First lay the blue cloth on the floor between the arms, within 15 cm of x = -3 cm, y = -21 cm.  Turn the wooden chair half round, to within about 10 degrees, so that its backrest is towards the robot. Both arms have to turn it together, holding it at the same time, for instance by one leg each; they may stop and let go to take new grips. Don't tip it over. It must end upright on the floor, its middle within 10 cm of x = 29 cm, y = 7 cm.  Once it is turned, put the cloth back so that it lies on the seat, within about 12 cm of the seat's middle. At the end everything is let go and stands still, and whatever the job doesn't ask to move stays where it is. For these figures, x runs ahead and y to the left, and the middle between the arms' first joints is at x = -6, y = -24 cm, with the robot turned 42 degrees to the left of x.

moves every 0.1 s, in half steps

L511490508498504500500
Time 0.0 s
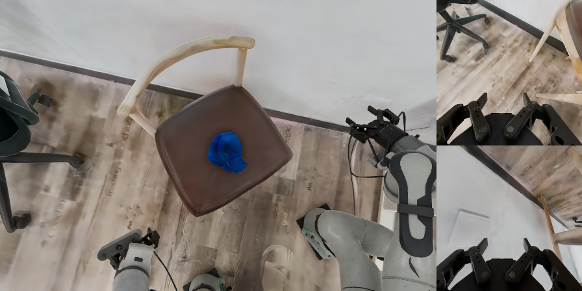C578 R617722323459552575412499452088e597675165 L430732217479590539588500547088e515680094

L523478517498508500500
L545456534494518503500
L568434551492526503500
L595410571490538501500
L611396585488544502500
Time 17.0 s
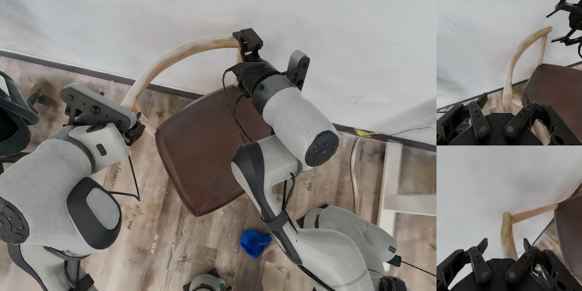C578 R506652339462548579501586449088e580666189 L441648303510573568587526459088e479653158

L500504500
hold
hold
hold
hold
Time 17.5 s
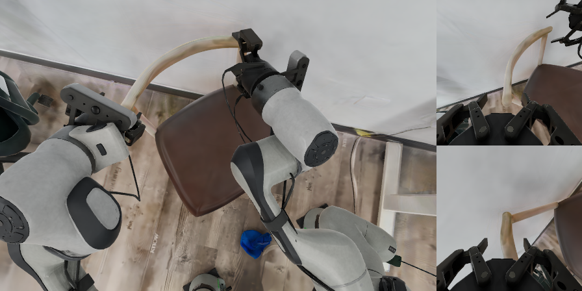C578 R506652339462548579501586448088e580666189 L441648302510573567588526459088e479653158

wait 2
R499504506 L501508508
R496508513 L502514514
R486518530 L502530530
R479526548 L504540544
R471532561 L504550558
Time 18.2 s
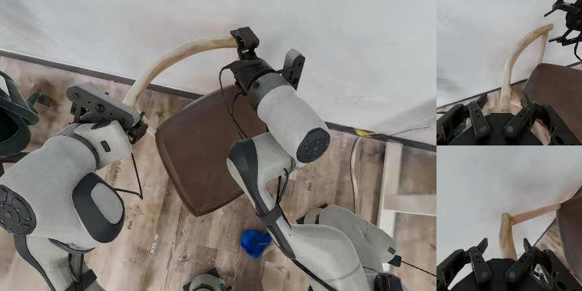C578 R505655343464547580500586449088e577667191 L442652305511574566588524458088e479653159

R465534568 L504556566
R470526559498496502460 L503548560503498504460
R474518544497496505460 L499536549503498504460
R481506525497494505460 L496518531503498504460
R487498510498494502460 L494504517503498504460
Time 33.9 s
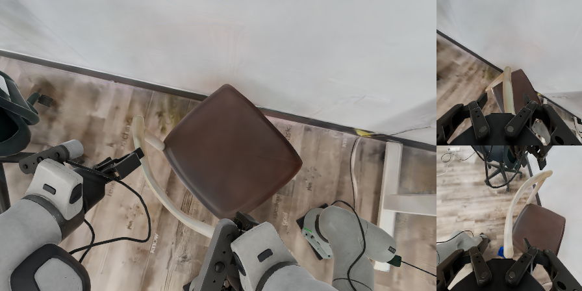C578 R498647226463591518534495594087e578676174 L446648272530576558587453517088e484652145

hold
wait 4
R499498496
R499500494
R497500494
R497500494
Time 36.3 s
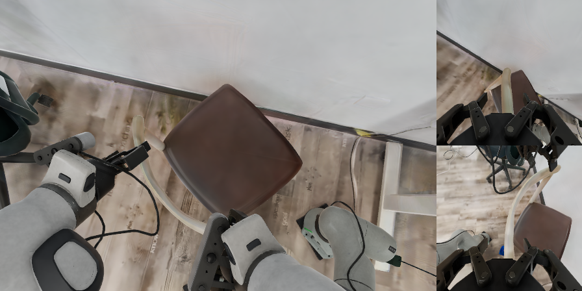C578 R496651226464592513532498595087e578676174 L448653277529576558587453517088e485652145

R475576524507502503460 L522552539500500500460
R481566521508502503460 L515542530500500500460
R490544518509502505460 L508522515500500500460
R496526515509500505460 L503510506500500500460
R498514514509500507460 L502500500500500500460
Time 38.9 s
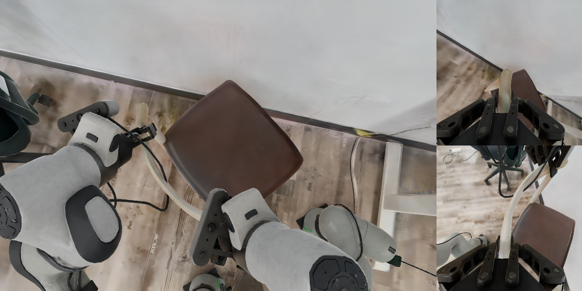C578 R495656236462592512532501595027e575679173 L454657290526582552589459521031e481653155

R524446539492482499490 L491452507501482494490
R530452524496478499490 L485456482503474493490
R535456515498474500490 L483456464503470495490
R542456510498468500490 L480456444506464497490
R548456507498464500490 L480454432508458497490
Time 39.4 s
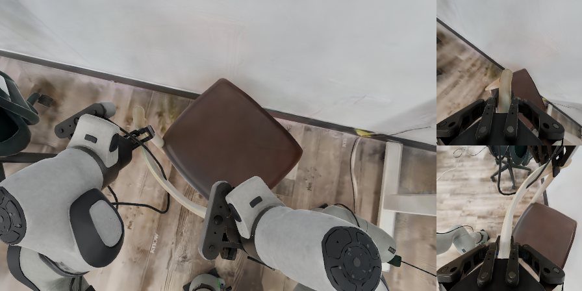C578 R499656237462592506520502598027e577676176 L452657287521583551586459532030e482653153

R554454508496460503490 L483456424510454497490
R556454512496458503490 L486456419510452497490
R559454516496458503490 L492458418512452496490
R558452522494458503490 L497460422512454498490
R557452528497458505490 L501460425512454498490
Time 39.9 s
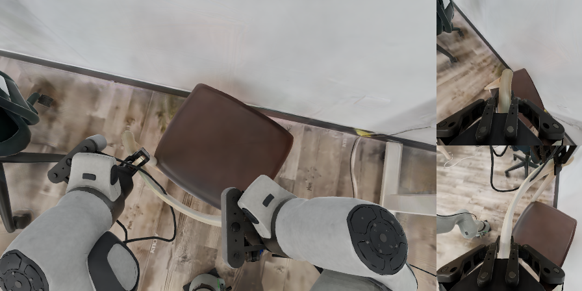C578 R506656235463593497499502600027e581673175 L450656273509583554577459550031e490653139

R555452532497460505490 L506462428512454500490
R554452539497460505490 L510462432510454501490
R551452543497460505490 L513462433510454501490
R549452547499460504490 L515462437510454503490
R546452552499460504490 L515460439510454503490
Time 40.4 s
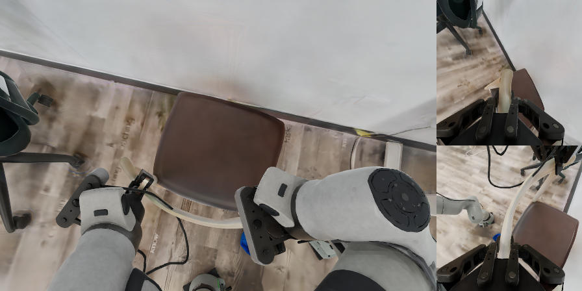C578 R515656236465593487474504597027e586669178 L451656260496583555562459567030e501656128

R542452554499460504490 L520460441510454503490
R541452557499460504490 L522460440510454503490
R539452561499460504490 L526460442511454504490
R538450565499460504490 L528460443511454504490
R534450568499460504490 L532458445511454504490
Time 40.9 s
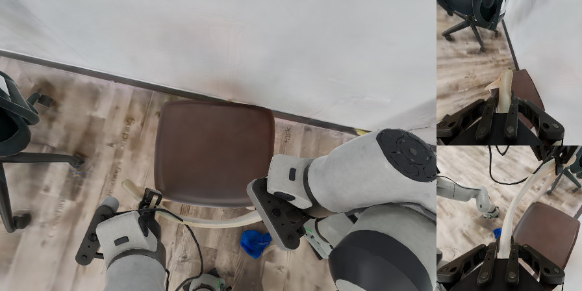C578 R523656241469592477450505587027e591664184 L456657248481583552543459580030e512662120

R532450570500460502490 L535458446509454505490
R527450575500460502490 L537458450509454505490
R523450577501458504490 L537458452509454505490
R520450580501458504490 L540458458509454505490
R518450582501458504490 L545458459509454505490
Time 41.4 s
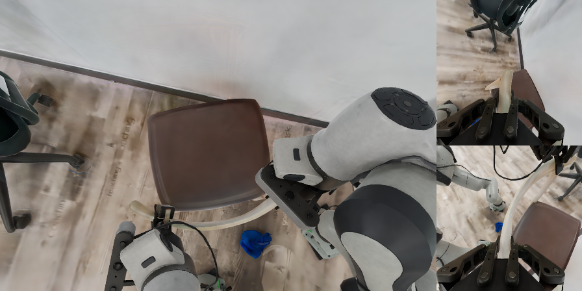C578 R529656247475592471433506574027e594659193 L462657239470583547525459588030e521668118

R514450585501460504490 L547458465509456505490
R512448585499460506490 L548456469509456507490
R508448582499464506490 L547456475507460507490
R504448580499466508490 L545454479507462507490
R501448575501472510490 L540454486507466507490
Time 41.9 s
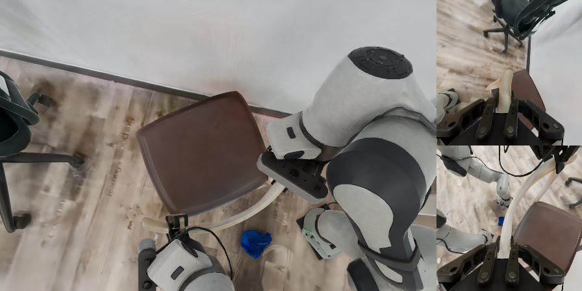C578 R533656256485592465418508556027e597655208 L469657233460583539504459591030e530673119

R498448569501476510490 L537452491507472507490
R504454556502482512490 L539456492507478509490
R509460547502486514490 L541460492507482509490
R519468536504490516490 L545466491508486511490
R526476526507494517490 L547472491510490513490
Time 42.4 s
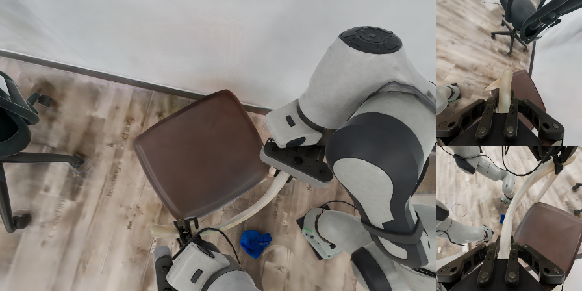C578 R535656261489591461411508545026e599654215 L475657230454582534493459591030e534676120

R531486518507498517490 L549480491510494513490e527530490
R532494511509502517490 L547488489510496513490e528534486
R524492511508504515490 L534486495508498513490
R520498511508504513490 L529490502508500511490
R514500514508504513490 L521492507508500511490
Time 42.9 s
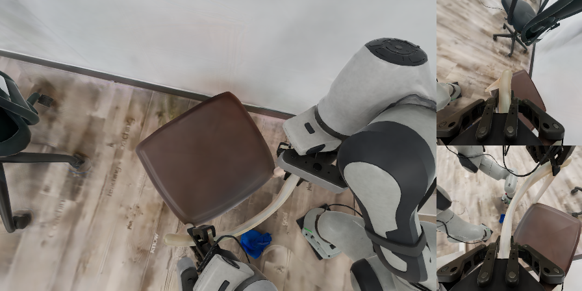C578 R541659259485592463410503543026e599655206 L483659226450580534493457590031e538681117

R513500518506504511490 L520494511507500509490
R507500523506504511490 L516494516507500509490
R506500527503504510490 L513496520507500507490
R510506527501504508490 L515498522507500507490
R514510524501502506490 L519502521505500507490
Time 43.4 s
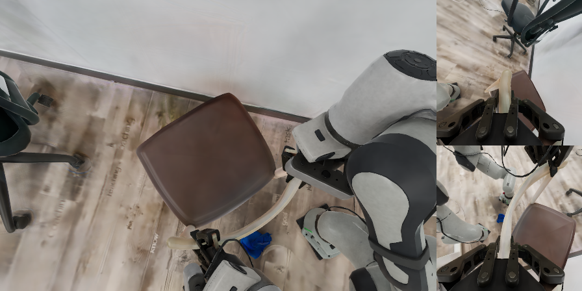C578 R542659258480592465410498544026e599656200 L484659225448578535493456589031e539684115

R518514524 L523506519505500507490
R518512524500502502540 L523506519505500505540
R516512524498502500540 L521506519505500505540
R512512527498502498540 L517508520505502503540
R512508525497504496540 L515508522502500502540
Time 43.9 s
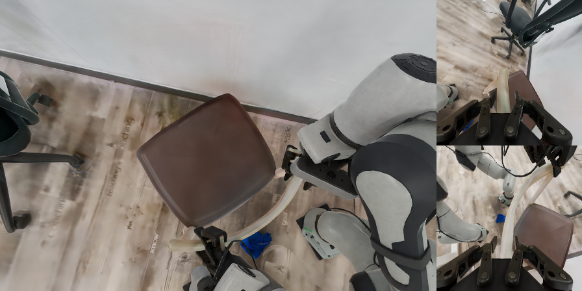C578 R544661258478591465410495543047e599657198 L486659225447576537495454589050e540686114

R508500525499506496540 L509510519502498500537
R508494525501506496528 L503512518500498498525
R507492523501506496516 L500512516500496498513
R507494519501504496500 L498510512
R504492516 L499504510
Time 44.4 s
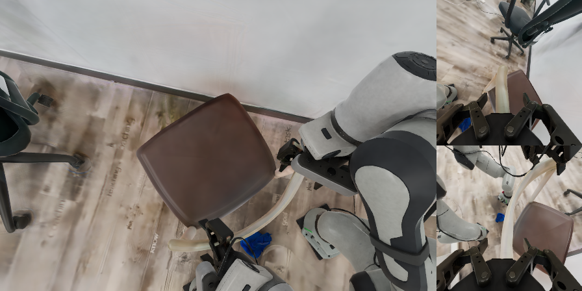C578 R545662260478592466411495545087e599657198 L487660226446575537496454588087e541686114

R501492510 L499500506
R499492508 L499496506
R497494505 L501496504
R496496503 L501496504
L502496502
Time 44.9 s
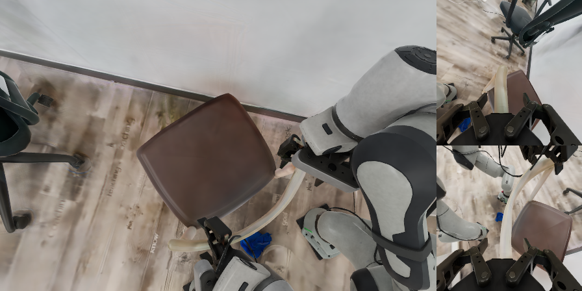C578 R544661262478592466411496545087e599656200 L486661227446576537494453588087e541686114

R499500496 L502494502
R501500494 L504494501
R503500493 L502496502
R503500493
R501502496
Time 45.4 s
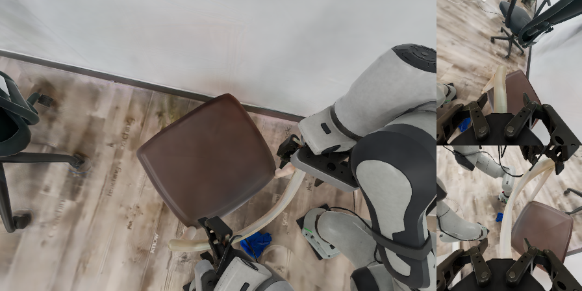C578 R544661262479592466411496545087e599656200 L487660227446575537495453588087e541686115

hold
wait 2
L501502496
L501500496
R504492501 L510488488
R505482505 L520478483
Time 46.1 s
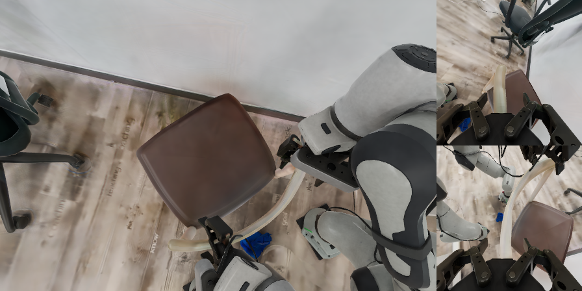C578 R545661261479592466411497545087e599656201 L488660227446576537495453588087e541686115

R511462517 L537458464498502502500
R516444526 L551444448497504505500
R520430542498496502500 L569448417492512511500
R522424555498492502500 L579458391485518518500
R521436562496488503500 L578492367478524528500
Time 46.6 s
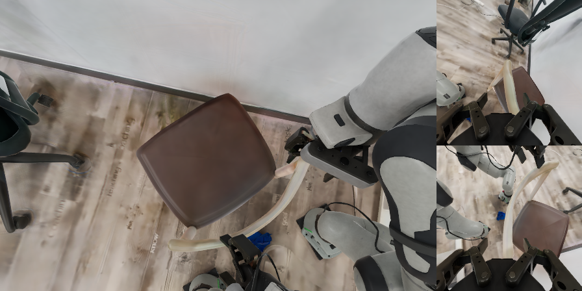C578 R547652265480592468411496545087e601654209 L500652217446576536502458591087e540687112

R515450562497484505500 L571524350475528534500
R511470559499482504500 L563564351471532537500
R508484551499482504500 L556592356467532537500
R504498544501480504500 L547622380464532533500
R502510538503478504500 L540638401464530528500
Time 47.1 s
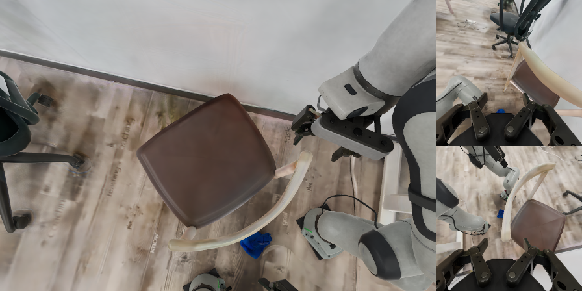C578 R550648274480592465408495540087e604653223 L516662194441574533526478594087e537697098

R501520534503476504500 L534650428462530520500
R497526535503476504500 L533656449461530512500
R495528533503478506500 L536662470464530501500
R491528534503480506500 L540666482465530495500e445532441
R490530532503482506500 L539666492466530489500e442520448
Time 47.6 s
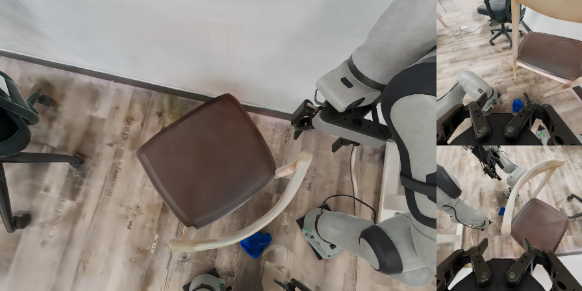C578 R552652279483592464405494530087e605653227 L530692185443578524545506589087e531707086

R490530528503482506500 L540666498467530485500
R490528526503482506500 L540666508471530482500
R489528524505484505500 L539664519475530479500
R489526524505486503500 L536664523477530479500e445496468
R489526522503486504500 L532664526477530479500e445490472
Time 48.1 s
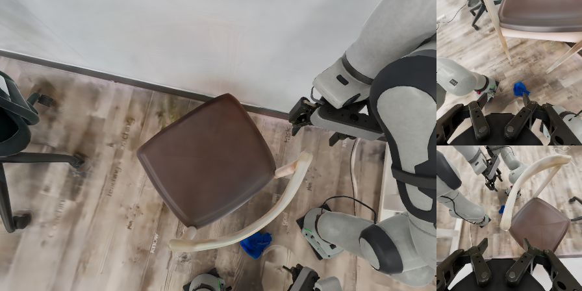C578 R552655283484592464403493524087e605653227 L541723187456588516561516577087e525709082

R491524520503486504500 L528666522479530479500
R491524520503486504500 L525668519479528479500
R491522522503486504500 L517670518483526480500
R489522520503488504500 L511672519485524482500
R489520520503488504500 L499670518489520483500
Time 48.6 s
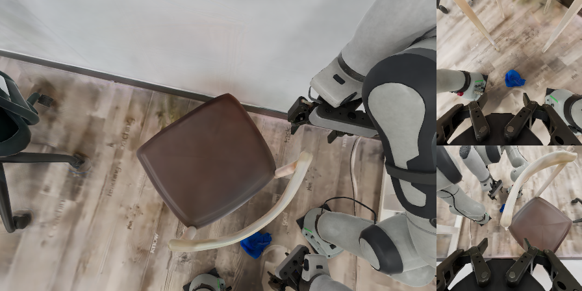C578 R552658284486592464402493521087e605653227 L549754192470595510575517564087e522708080

R488520518503488504500 L490668518492518485500
R490516516503490504500 L478652513496514488500
R490514514503490504500 L471634510499510492500
R490512514503490504500 L467602507501508496500e476492489
R490512512503492504500 L466578505501506496500e476490491
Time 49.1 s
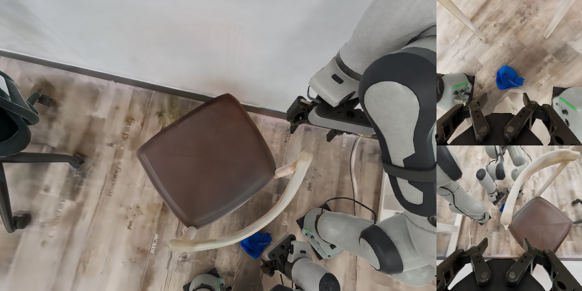C578 R552659285486592464402492519087e605653227 L549780194475597507579516559087e522710079

R490512512501492504500 L474544502502504498500
R490512512501492504500 L478522499
R491510509500494502500 L482506501
R495506507 L484502500504504497500
R498502502 L482500503504504497500
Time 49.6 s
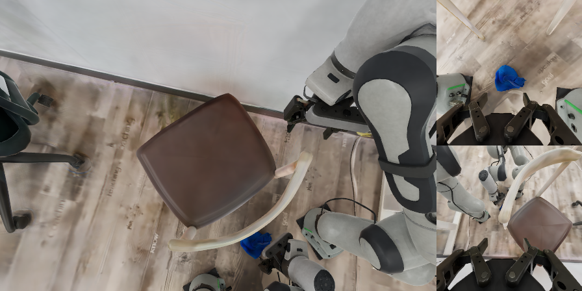C578 R550660287486592464402491516087e605653228 L548786195475597507580516558087e522709079

L482500503504504497500
L484500500
L488500498
L493498497
hold
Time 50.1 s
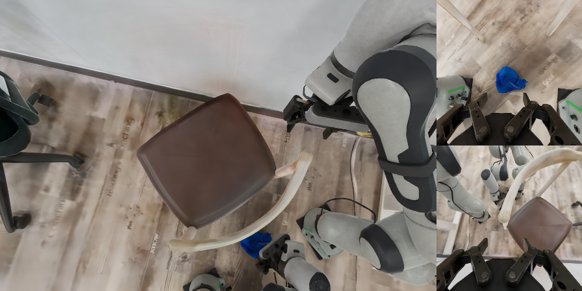C578 R550660287486592464402491515087e605653228 L546786195476597509581515557087e519709078

hold
L503498504
hold
hold
hold
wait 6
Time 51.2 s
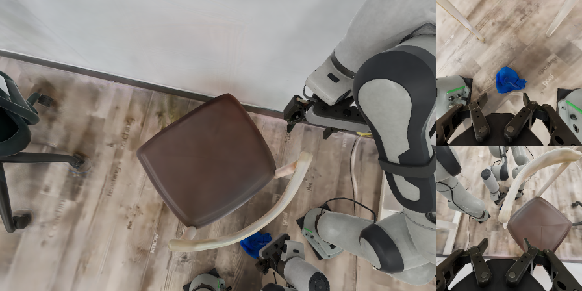C578 R550660287486592464402491515087e605653228 L546786195477597509581514557087e519708078

hold
hold
hold
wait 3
L496510499
L494516499
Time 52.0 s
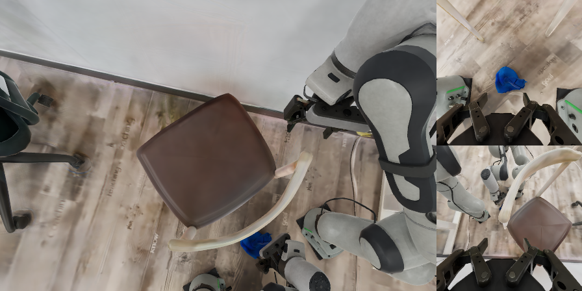C578 R550660287486592464402491515087e605653228 L546786195477597508581515557087e520708078

L490534501
L489550506
L483566511
L478578515
L474582516
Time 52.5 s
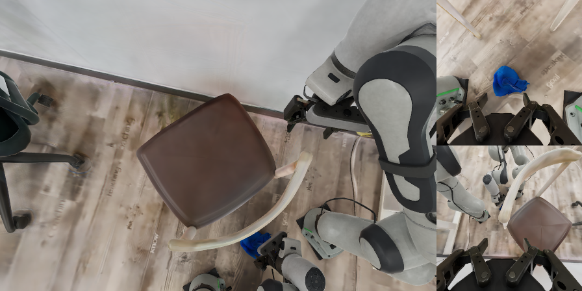C578 R550660287486592464402491515087e605653228 L545796195476597508581516557087e522710079

L472582514
L472580514
L473580512
L473574512
L475568512
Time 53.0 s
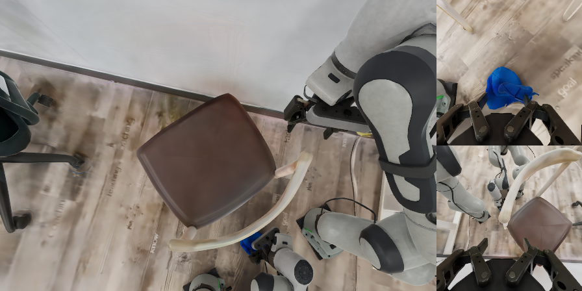C578 R551660287486592464402491515087e605653228 L541811197476597508581516557087e527712081

L477550511502498498460
L481538509504498497460
L487520508504500497460
L490510503502500498460
L492512497500500498460
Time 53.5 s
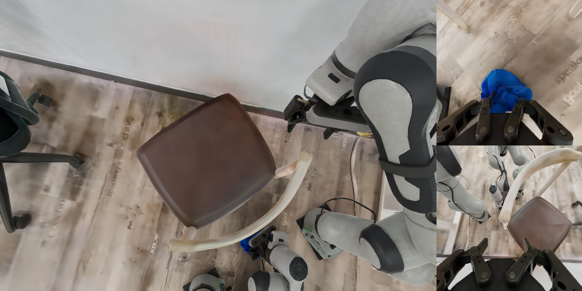C578 R551660287486592464402491516087e605653228 L540816199476597509581515557052e530714083

L491514495500500498460
L491514495500500498460
L491514495500500498460
L491514495
L491514495
L491514495
L491514495
L491514495
L491514495
L491514495
L491514495
L491514495
L491492495
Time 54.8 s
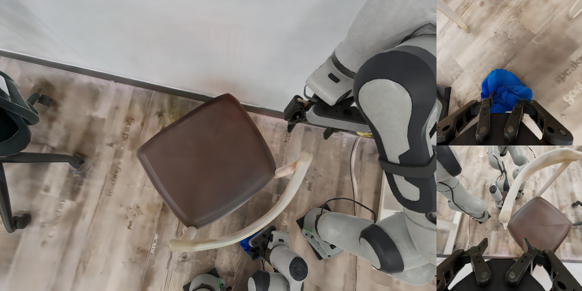C578 R551660287486592464402491516087e605653228 L540816199476597509581515557052e529713083

L489468496
L487426494
L480390489500504500490
L471354482500508498490
L462336477500514498490
